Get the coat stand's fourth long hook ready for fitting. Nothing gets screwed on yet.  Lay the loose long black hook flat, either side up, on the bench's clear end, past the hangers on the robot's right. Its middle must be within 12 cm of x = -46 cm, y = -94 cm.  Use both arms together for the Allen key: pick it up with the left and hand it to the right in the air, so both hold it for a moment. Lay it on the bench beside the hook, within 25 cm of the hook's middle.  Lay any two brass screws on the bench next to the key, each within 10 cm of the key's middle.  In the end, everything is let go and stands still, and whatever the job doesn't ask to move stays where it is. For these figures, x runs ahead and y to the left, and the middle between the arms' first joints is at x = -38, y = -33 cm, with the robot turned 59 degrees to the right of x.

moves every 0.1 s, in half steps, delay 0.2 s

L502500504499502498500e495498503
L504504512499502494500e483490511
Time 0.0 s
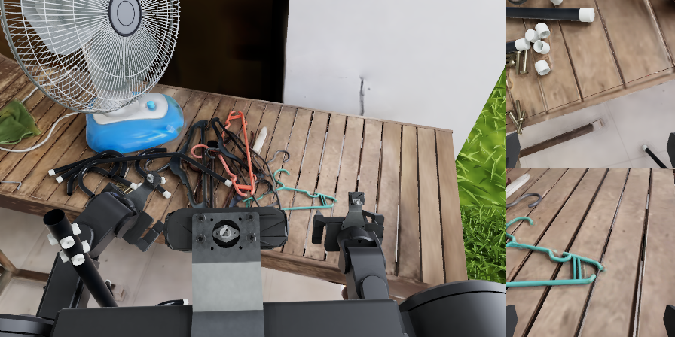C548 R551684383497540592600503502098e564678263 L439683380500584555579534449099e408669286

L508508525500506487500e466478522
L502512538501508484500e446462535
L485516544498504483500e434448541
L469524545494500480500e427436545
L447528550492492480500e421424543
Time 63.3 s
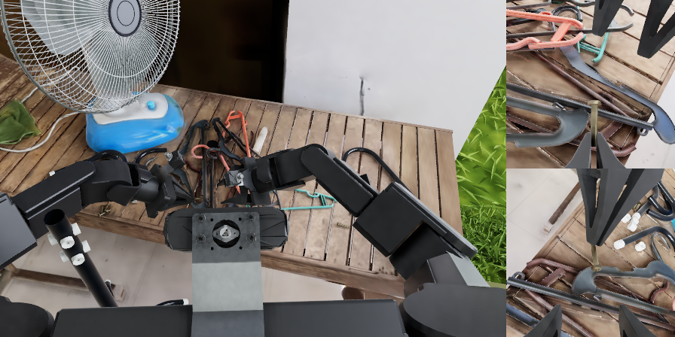C548 R485674388419557512479453586038e582642336 L470678388572566523532498405004e385623325

R501502502 L515478503505504497497
L515476503504504495497
R498500501 L519476501504504495497
L513478504
L507478505
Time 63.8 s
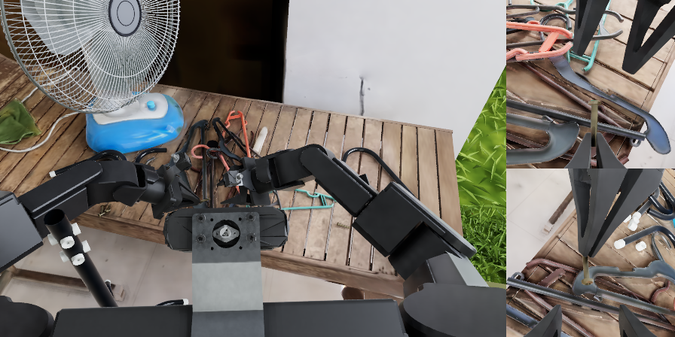C548 R485674388419557512480453586038e582642337 L473678387573565521529498404004e386624326

L501478506
L501480506
L501478506
L498482505
L498488505
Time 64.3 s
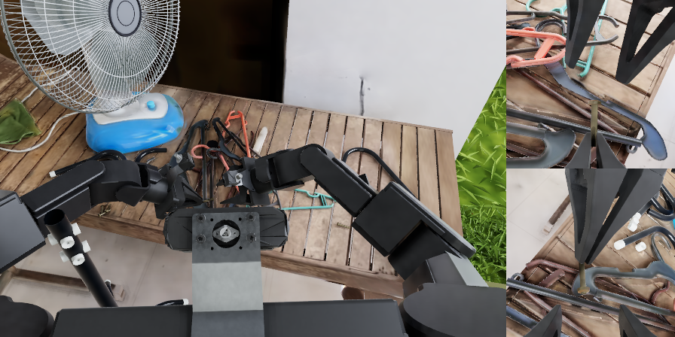C548 R485674388419557512480453586038e582642337 L475678387573565520528499404004e387624326

L499494503
L497494504
L497496504
L499498503
L498498501
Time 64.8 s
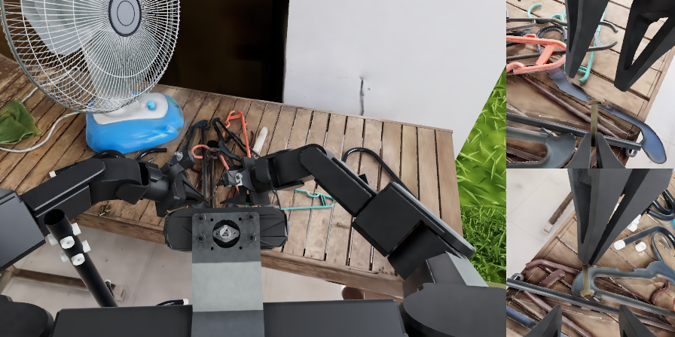C548 R485674388419557512480453586038e582642337 L475676387574564521527500404004e387624327

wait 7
R495502498498498501500
R490504498
R487504498498496501500
R487504496499494503500
R493504499
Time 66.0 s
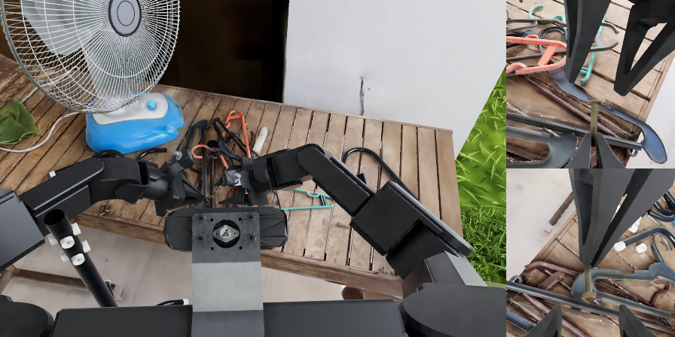C548 R483674388419557511479453586038e581642337 L475676387574564521527500404004e387624326

R493504499
R489504497500496500500
R489504497
R490504498
R492504497498498501500
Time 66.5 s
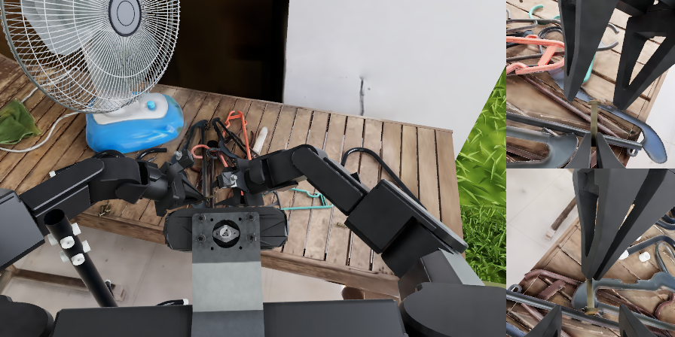C548 R481675388418556508477453585038e579642338 L475676387574564521527500404004e387624326

R494504497
hold
hold
hold
R503500501500500500461
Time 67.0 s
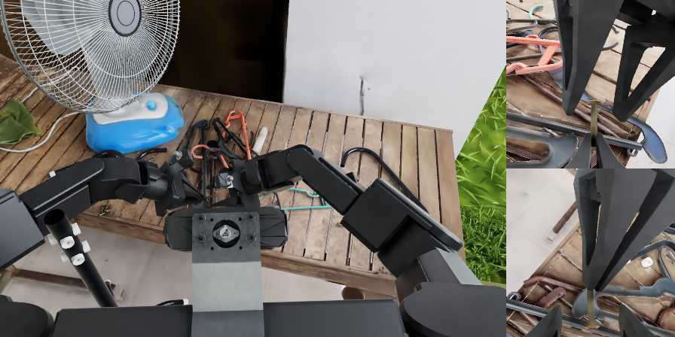C548 R479676387418556507476453585038e577641339 L475676387574564521527500404004e387624326

R503500501500500500461
R501500502500500500475
R503502501500500500492
R503500501500500500492
R503500501500500500492
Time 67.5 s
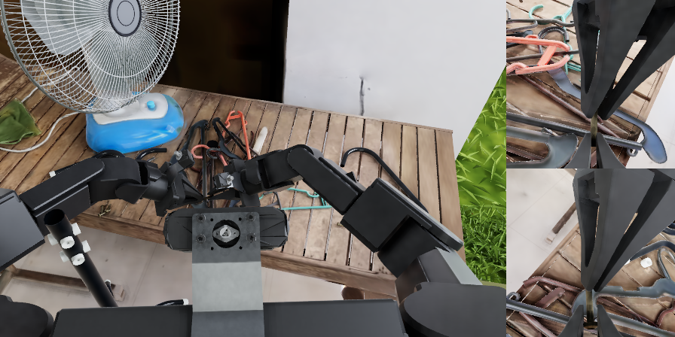C548 R479675388417556507476453585008e577641339 L475676387574564521527500404004e387624326

R500500500
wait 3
L500502500500500500514
L500500500500500500513
L500500500498500501511
hold
hold
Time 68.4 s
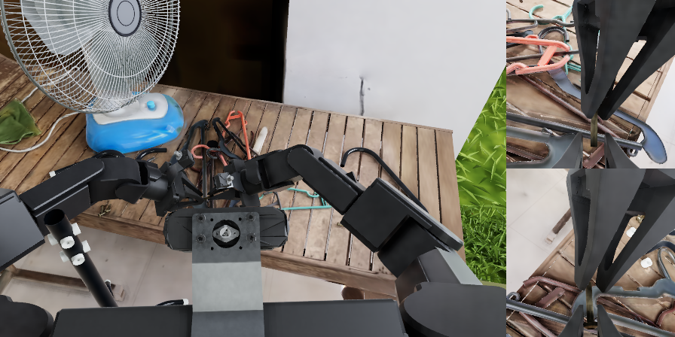C548 R479675387417556507476453585008e577641339 L475676387574564521527500404015e386624326

hold
L487480496
L473458492
R530500498496504500492 L445456490
R559500496493510499492 L433466488
R555500498493510499492 L452486489
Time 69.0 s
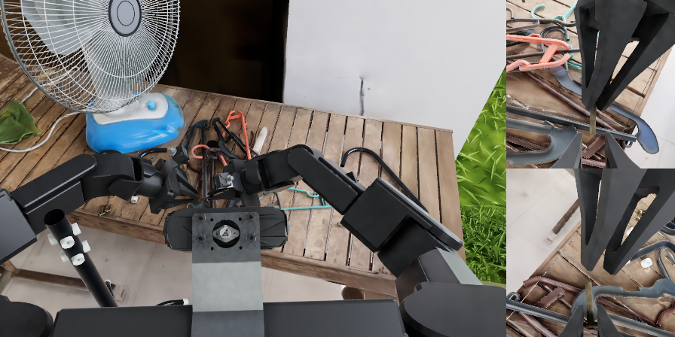C548 R479676387417556507476454585008e578641339 L471671386574564520528499404015e384621325

R561504495491510500492 L469492492
R559502487488510504492 L479490491
R572502487490512503492 L475488491
R563506494493510499492 L473492496
R556504495492508502492 L487494500
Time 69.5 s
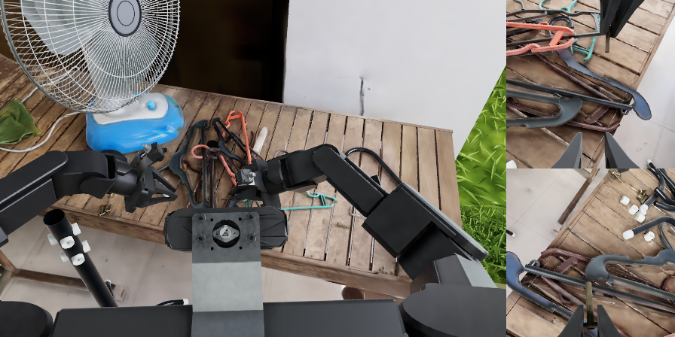C548 R493675387419557509482460590008e587641334 L461668384574565520527499404015e378617320

R556498491488510504492 L502496499
R576506490488512502492 L504496500
R565510495493510499492 L504496500
R556506495491510500492 L504496500
R556500491490510503492
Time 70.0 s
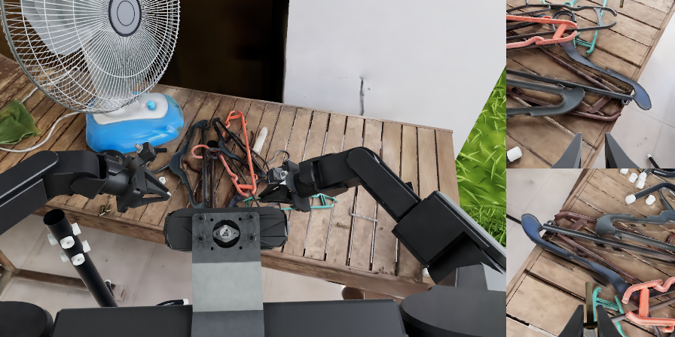C548 R509677387420559512489467594008e597640328 L458668384573565521528499404015e376615318

R578508493489514501492
R567510494490512498492
R558508494491510500492
R558504494490510503492
R580510494487514500492
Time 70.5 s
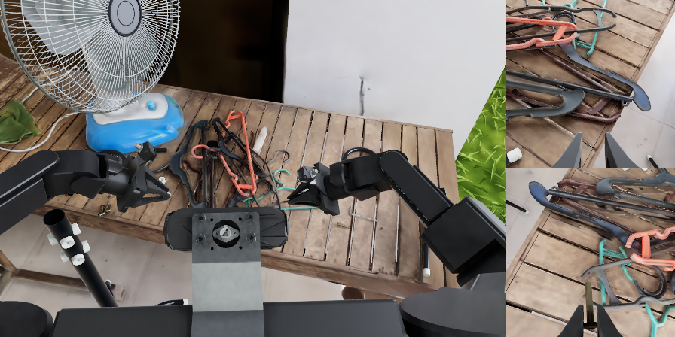C548 R523677386421560514497474596008e606637321 L458667383573565521528499404015e376615318

R569512498490512498492
R562514497491512500492
R561512491488512502492
R580518490487514500492
R569514498492512497492
